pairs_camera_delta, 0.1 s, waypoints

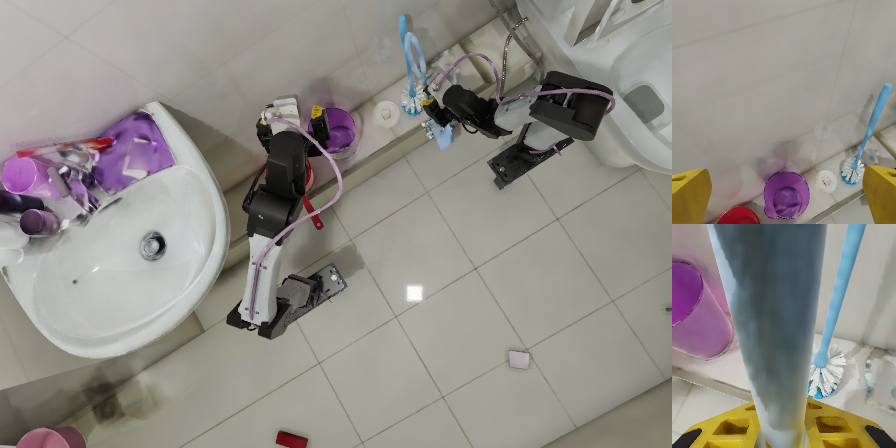R 249 -331 1401, -54 -39 75, 65 -76 7, 13. L -82 -215 1028, 0 -83 55, 98 -10 -15, 77. Camera 1665, -16 -9 -98

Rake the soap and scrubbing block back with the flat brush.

R: position x=-10 y=+8 z=+1 rotation rx=+0.6 ry=+0.7 rz=+5.3 grip=-13 | L: position x=+21 y=-11 z=+33 rotation rx=-3.8 ry=+0.2 rz=-2.0 grip=-5
